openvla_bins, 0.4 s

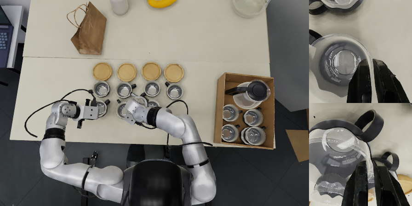R -40 -1 851, 18 -6 98, -83 -55 12, 4. L -248 57 841, 47 19 86, -8 98 -18, 4. Camera 896, -1 -18 -98

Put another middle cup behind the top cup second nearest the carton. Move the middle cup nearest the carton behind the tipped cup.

127 130 139 128 128 128 0 128 130 140 128 128 128 0
